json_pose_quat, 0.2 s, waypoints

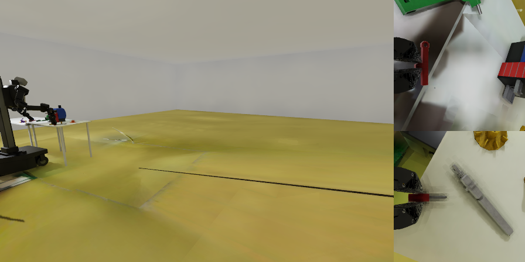R 199 -545 26, 22 13 -97, 46 -89 -2, 13. L 316 304 38, 33 -63 -70, -88 -47 0, 8. Camera -1644 -3842 562, 90 38 -21, 39 -92 0
{"right": {"position": [0.199, -0.545, 0.026], "rotation": [0.040, -0.963, -0.235, -0.124], "gripper": 0.013}, "left": {"position": [0.316, 0.304, 0.038], "rotation": [0.198, 0.790, -0.477, 0.331], "gripper": 0.008}}

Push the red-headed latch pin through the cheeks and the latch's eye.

{"right": {"position": [0.200, -0.547, 0.051], "rotation": [0.037, -0.963, -0.237, -0.124], "gripper": 0.000}, "left": {"gripper": 0.000}}
